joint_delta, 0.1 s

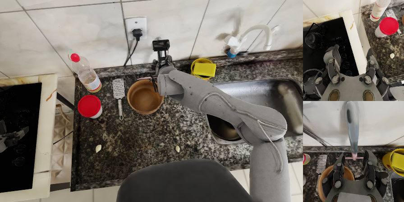R joints -175 69 174 -74 10 52 21, 670 -82 171, 82 3 -58, 2 -100 -3, 57. L joints 62 29 -39 -103 -10 -23 -4, 409 524 211, 74 -19 -65, -25 -97 0, 78. Camera 185 21 908, 36 -4 -93, -12 -99 0

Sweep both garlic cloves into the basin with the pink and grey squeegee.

R521539450579561452468501 L500500500500500500500501
